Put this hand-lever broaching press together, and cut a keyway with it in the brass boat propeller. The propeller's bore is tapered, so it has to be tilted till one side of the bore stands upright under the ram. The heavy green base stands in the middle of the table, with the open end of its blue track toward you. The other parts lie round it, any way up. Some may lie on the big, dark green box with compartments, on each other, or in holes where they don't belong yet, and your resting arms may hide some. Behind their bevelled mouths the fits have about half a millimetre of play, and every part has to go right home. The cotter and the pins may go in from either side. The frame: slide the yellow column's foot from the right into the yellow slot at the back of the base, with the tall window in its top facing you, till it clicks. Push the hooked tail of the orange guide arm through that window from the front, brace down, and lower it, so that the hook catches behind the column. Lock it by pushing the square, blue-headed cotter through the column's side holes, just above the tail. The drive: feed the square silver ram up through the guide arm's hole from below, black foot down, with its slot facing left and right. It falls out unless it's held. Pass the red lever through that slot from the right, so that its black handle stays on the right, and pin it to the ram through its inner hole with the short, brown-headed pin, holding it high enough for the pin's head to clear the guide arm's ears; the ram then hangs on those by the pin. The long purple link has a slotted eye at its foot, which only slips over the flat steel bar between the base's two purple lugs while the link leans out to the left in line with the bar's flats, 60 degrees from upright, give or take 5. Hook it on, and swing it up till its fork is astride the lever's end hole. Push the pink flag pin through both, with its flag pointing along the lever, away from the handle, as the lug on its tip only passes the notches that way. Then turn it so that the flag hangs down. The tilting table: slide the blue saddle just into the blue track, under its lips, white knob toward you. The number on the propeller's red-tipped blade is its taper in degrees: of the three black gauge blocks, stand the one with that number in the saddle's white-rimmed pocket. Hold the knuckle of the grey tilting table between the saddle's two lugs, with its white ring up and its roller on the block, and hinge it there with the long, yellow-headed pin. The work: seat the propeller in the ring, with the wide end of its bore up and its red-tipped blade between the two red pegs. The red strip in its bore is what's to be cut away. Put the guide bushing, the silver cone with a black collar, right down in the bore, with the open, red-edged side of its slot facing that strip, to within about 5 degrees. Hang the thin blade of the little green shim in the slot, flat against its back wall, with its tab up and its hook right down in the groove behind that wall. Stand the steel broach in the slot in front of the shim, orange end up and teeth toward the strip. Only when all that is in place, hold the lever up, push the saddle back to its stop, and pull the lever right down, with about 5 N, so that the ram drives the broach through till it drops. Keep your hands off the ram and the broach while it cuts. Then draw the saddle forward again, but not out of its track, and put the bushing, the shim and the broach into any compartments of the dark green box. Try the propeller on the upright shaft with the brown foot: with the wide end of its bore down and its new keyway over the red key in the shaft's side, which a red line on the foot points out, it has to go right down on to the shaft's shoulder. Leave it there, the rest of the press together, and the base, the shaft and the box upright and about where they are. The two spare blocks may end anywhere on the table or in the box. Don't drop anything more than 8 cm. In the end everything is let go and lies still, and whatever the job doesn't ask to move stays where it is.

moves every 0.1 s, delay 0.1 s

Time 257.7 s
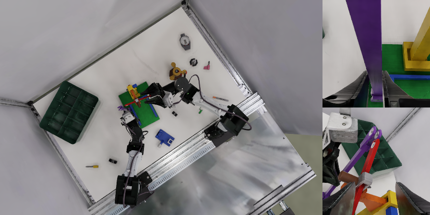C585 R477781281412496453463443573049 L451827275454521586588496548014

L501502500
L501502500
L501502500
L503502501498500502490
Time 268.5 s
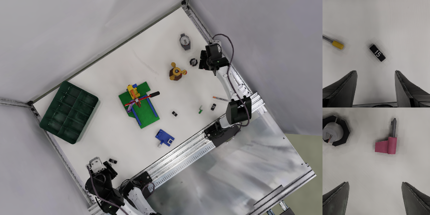C585 R565832338500593537599505489063 L430805200468575558587500549043

R505515503497505498500
R503515503498504499500
R502516504499503499500
R502515504499503499500
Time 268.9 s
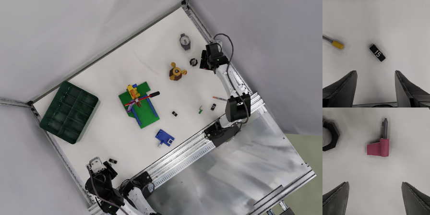C585 R567835339503594534599502485063 L430805200468575558587500549043

R502516503499503499500
R503518501498503499500
R503518500498503499500
R503515499498503499500
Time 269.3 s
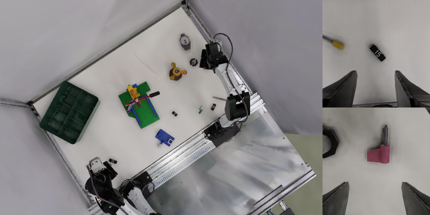C585 R567837340503594535599502485063 L429805200467575558587500549043

R502512498498502499500
R502510498
R502510497
R502510497
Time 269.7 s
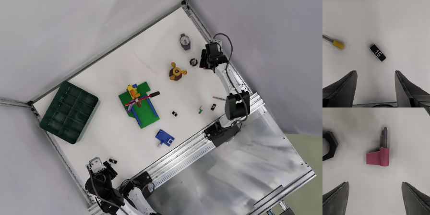C585 R567838341504593535599502484063 L429805200467575558587500549043

R502509497
R501506498
R500502499
hold
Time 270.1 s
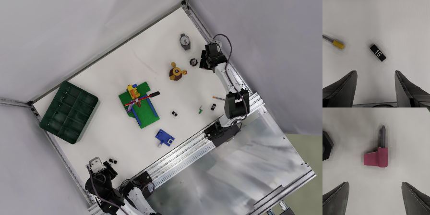C585 R568840340505594533599501483063 L429805200467575558587500549043

hold
hold
R498499499500499501500
R497500499500497502500
R497509501500497502500
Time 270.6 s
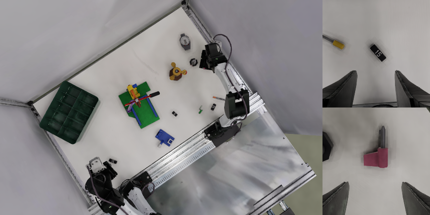C585 R568841340505594533598501483063 L429805200467575558587500549043

R498517503500497502500
R498517504500498502500
R498518505499498502500
R497515506
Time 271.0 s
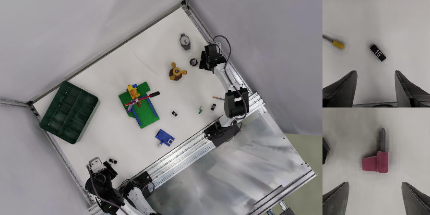C585 R568845340505594533598501482063 L429805200467575558587500549043

R497513507
R498511505
R498509503501498502500
R498509503
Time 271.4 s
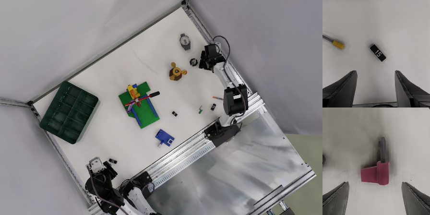C585 R569849341505594533598501482063 L429805200467575558587500549043

R498509503
R498509504500499501500
R498509504
R498507503
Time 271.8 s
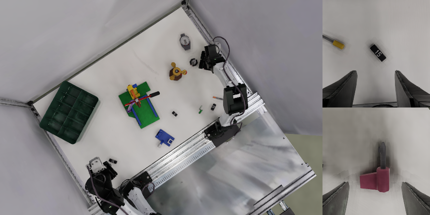C585 R569851342505594533598501481063 L429805200467575558587500549043

R499503502
R499501502
hold
hold
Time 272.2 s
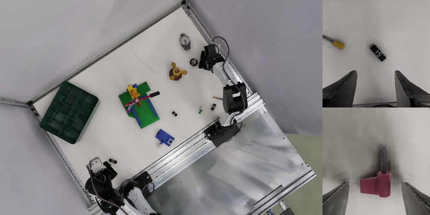C585 R569852342505594533598501481063 L429805200467575558587500549043

R499500500500498501460
R498500500500498501460
R498500500500498501460
R498500500500498500467
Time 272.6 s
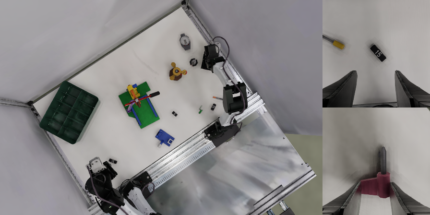C585 R569852343505594534598502481034 L429805200467575558587500549043

R499500499500499500467
R499500499500499500467
hold
hold
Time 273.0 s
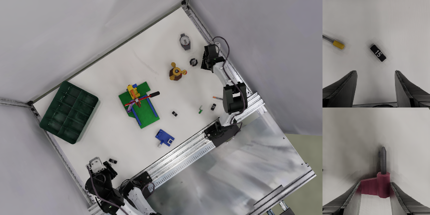C585 R569852343504594534598502482034 L429805200467575558587500549043

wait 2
R497497497 L502496507501507500500
R494494494499500501490 L504492515501513499500
R493482494 L506489522501518498500
R492471493 L508490526501522497500
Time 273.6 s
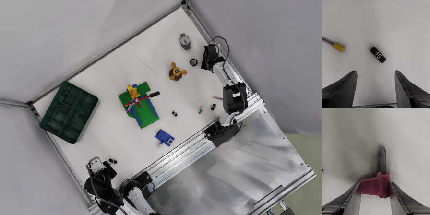C585 R569852343504594534598502482034 L429803201469574559589500547043

R486460488502498502490 L511493525500523497500
R480449487505497504490 L512494523501523497500
R480452492507498504490 L512496517500519497500
R477456486507497505490 L513496514501518497500
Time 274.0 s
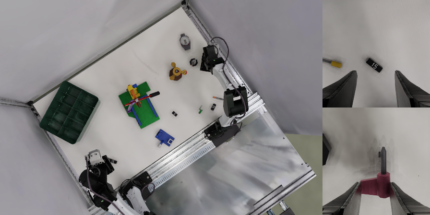C585 R565846339502594534599503486034 L429801209481575564595498530043

R477463479506497505490 L514497513501517496500
R475465472505496506490 L515498514500518496500
R473465466505495507490 L515498516500518495500
R473466466505496508490 L516498516501519495500
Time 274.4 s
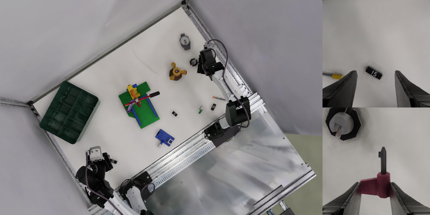C585 R558836334495591540599508494034 L429799214490574567598497518043

R474469467505496508490 L516498515501518495500
R472471468504497507490 L517498515501519495500
R471470470505498507490 L517497516502519495500
R472472474504499507490 L517497515502518495500
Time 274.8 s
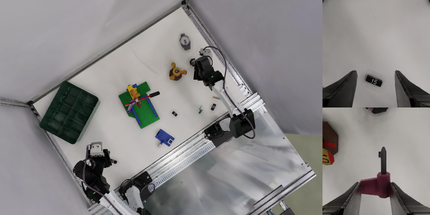C585 R549827324486588545599515503034 L430797219500573569600495505043

R472471479505501508490 L517498514502517495500
R472469485505502508490 L518498514502517495500
R469465488506503509490 L518498514502517495500
R474466493506503508490 L516499510501515495500
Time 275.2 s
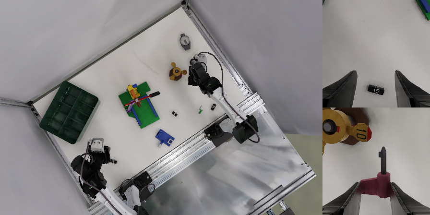C585 R540821317477585547597521509034 L431796224510571570600494492043

R473461493507504509490 L516500510501515494500
R472459490507504510490 L517499511502515494500
R468458484506503511490 L519498514503517494500
R476464488505503510490 L518499509502514494500
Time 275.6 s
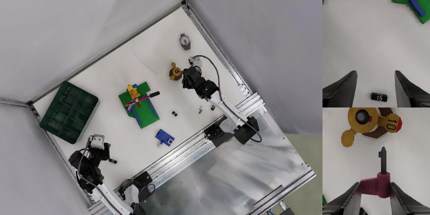C585 R531815313471582549596527512034 L432795228518569570598493482043

R478464487504503511490 L518499510502515494500
R478464485504504511490 L518499510502515494500
R472460479504502512490 L519498514503517493500
R470456475504501514490 L520499515504517493500
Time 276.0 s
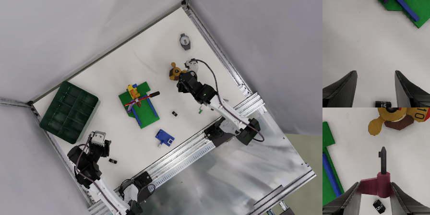C585 R523810307464579549593534514034 L433794233526567570596493472043

R472455474503502515490 L521499515504517492500
R475456474502503515490 L522499515504517492500
R477456472501503515490 L522498516505517492500
R479456470500502515490 L522498515505517492500
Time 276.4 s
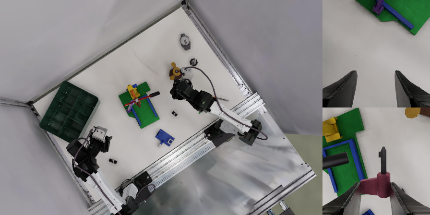C585 R514802297453575547588543519034 L435794239536564568591492460043

R481457470499502515490 L522498514505517492500
R478458470498502515490 L522497515505517492500
R475460471498501515490 L522497516506517491500
R473463473498501514490 L523498514506517491500
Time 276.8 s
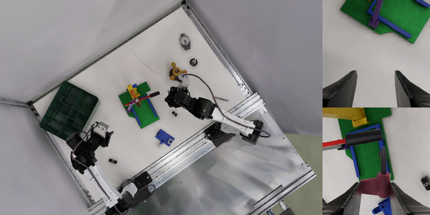C585 R507795286443570543582553522034 L436794245545559567585492449043

R470466474496500514490 L523499513506516490500
R466468475496499514490 L524499513505516490500
R462470476495497514490 L524498513506515490500
R468473482496498512490 L521497508504513491500
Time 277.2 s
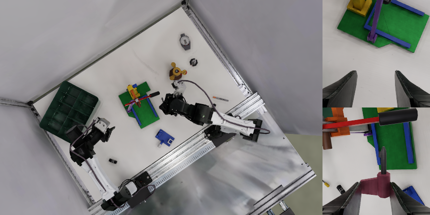C585 R500790276436567537576560523034 L438794251555554564578493438043

R465472482495497513490 L522498508505512491500
R461470480495496514490 L522497510505513490500
R455469475495495515490 L524498513506514490500
R452470471494493516490 L524499515506514489500
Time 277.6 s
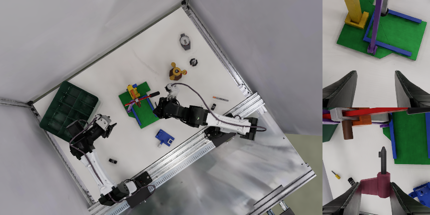C585 R492788271431565531572565524034 L441794256562549561572495431043

R452470470494493516490 L524500514506514488500
R453470470493493516490 L524499513507514488500
R452469468493493516490 L525498515508514488500
R454469468493492515490 L527499514508514487500
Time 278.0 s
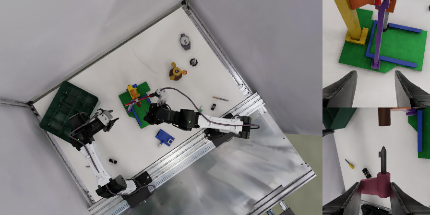C585 R480788262424562521566571527034 L443796262570542557564497423043

R459470472493493514490 L526498512507513487500
R466472486495495512490 L526498513507513487495
R472474498496498511490 L524498512507512487495
R476476505498499510490 L524498511507511487500
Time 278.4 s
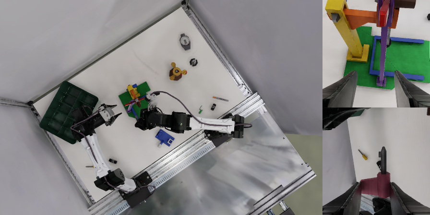C585 R470787255420559512560575528034 L447797269578534552556501417040

R481477507498500509490 L521498505504509488500
R484479509499501508490 L517496499502507489500
R487480511499501507490 L514493495501504491500
R488481511500501507490 L512493492499503491500
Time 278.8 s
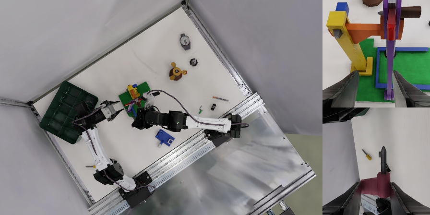C585 R466788256419558510558576527034 L450799273582529549550504413038

R488482511500500506490 L512494492498503492500
R488483510501500506490 L512495491497503492500
R488483510501500506490 L511496492497502493500
R489482509501500506490 L508497494498501494500
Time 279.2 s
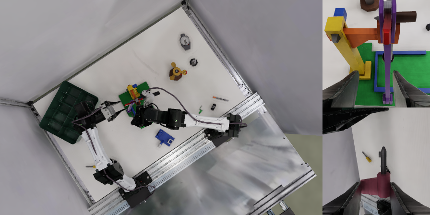C585 R465789259420559510559576526034 L451797272584526548549503413038

R490480507501500506490 L505499497498501496500
R491478505501500507490 L503501497498500498500
R492478504502500507490 L501502498
R492479503502500507490 L500503499
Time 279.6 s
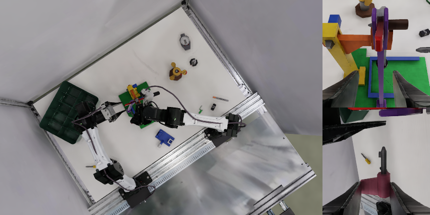C585 R465789260420559510559576525034 L453796271586522547548500412038

R492479504502500507490 L499502500
R493480504501500506490
R495485503501500505490
R497494501
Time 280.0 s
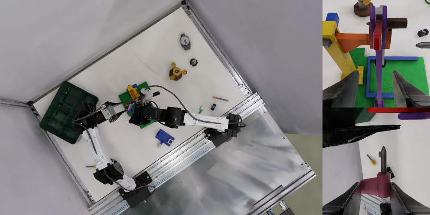C585 R463785260417555510556579527034 L453797271586522546548499412038

hold
R501503500
R501504500
R501504500
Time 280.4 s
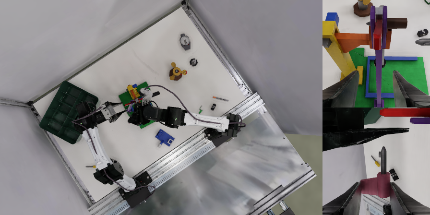C585 R462783260416553511554580527034 L453797271586522546548499412038

R501504499
R501504500
R501504500
R501504500
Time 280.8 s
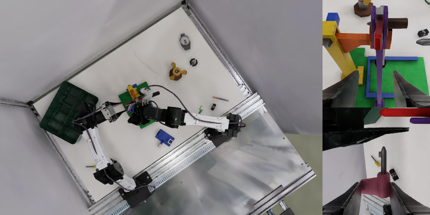C585 R462783260416553511554580527034 L453797271586522546548499412038

R501504500
R501504500
R501504500
R501504500
R501504500
R501503500
R501502500
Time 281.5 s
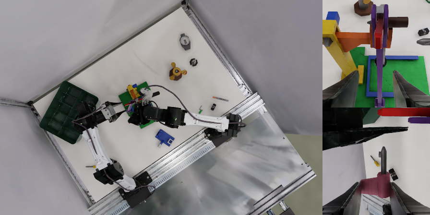C585 R462784260416553511554580527034 L453797271586523546548499412038

hold
hold
hold
hold
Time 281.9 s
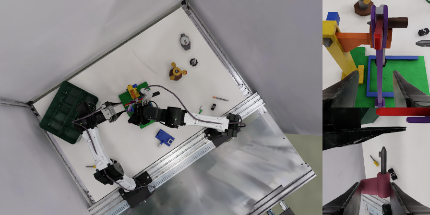C585 R462784260416554510554580527034 L453797271585523547548499412038

hold
L500500499
L501500497
L508506499501501499500
L513511501
L513511503502501498500
L513509508502501498500
L509506511503501498500
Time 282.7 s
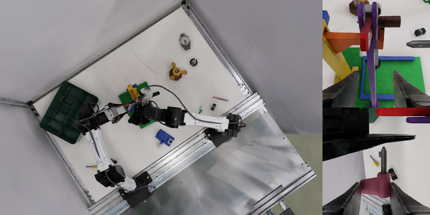C585 R462784260416554510554580527034 L456800270586523546547498412038

L508505511503501498500
L507503508
L507502507
L507501506
